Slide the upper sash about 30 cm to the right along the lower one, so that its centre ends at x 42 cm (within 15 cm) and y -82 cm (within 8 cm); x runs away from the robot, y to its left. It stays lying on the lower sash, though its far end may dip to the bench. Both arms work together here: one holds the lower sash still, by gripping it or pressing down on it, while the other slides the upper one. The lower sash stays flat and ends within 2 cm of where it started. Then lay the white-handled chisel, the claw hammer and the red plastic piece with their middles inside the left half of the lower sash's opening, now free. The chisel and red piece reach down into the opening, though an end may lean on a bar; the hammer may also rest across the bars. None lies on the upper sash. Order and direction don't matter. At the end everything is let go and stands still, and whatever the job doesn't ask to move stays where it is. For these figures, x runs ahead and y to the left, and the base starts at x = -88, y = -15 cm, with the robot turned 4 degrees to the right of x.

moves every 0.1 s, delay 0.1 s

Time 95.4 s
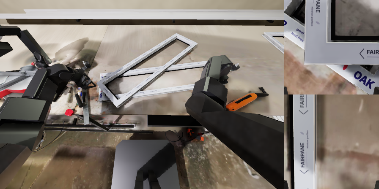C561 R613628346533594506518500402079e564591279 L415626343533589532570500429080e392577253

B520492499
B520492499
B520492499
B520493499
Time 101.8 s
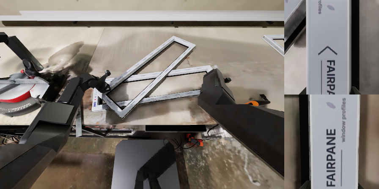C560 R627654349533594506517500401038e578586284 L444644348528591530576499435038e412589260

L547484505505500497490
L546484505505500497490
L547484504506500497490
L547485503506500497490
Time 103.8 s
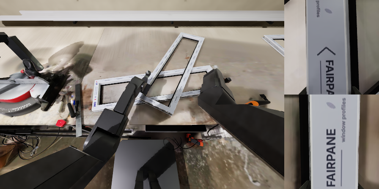C560 R627654349533594506517500401038e578586284 L507642346521590538587501450038e455603260

L543490498502503498490
L539490500502503498490
L537490498502502497490
L527495499502503497490e504495511
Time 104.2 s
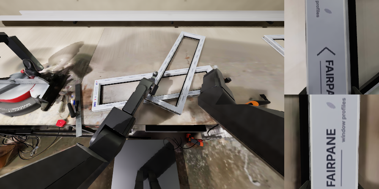C560 R627654349533594506517500401038e578586284 L517642345520590539588501452038e461602262

L518501499502504498490e496495512
L509501501502504500490
L502503500501503500490
L502504500
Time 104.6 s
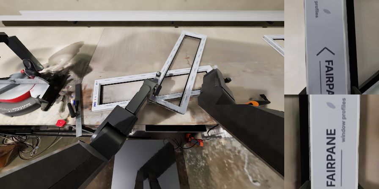C560 R627654349533594506517500401038e578586284 L522643345522589540588500452038e461601265

L500506500e490497508
L501503499e489496510
L499505499
L498507499
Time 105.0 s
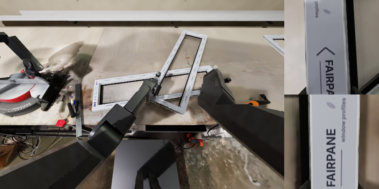C560 R627654349533594506517500401038e578586284 L522644346523588541587500451039e459600267

L498507498
L498507498
L498506498e493498504
L498506497e494498504
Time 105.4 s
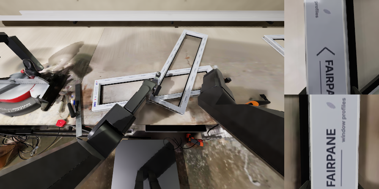C560 R627654349533594506517500401038e578586284 L522644346523588542587500451039e458600267

L499506497
L498506497
L499506497
L499505497
L499505497
L499505497
L499505497
L499505498
L499504498
L499505497
R500500500500500500523 L499505497500501501523
R500500500500500500523 L500504498500501501523
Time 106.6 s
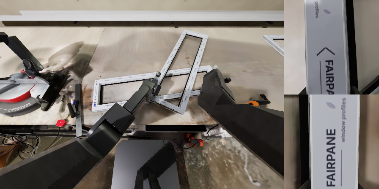C560 R627654349533594506517500401038e578586284 L522644346524588542587500450039e457599268

R500501500500500500521 L500504498499501501521
L496502500499499500505
L498501500
hold
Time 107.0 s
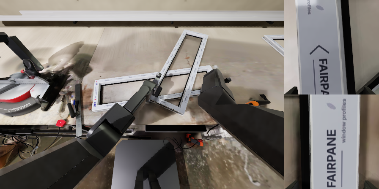C560 R627654349533594506517500401059e578586284 L522645345524588541586500449060e457599268

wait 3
R499495500 L498487498
R499492500 L497474495
R503487499 L491463496502499499500
R499486500 L483465494502498499500
R497491500 L481474494502498500500
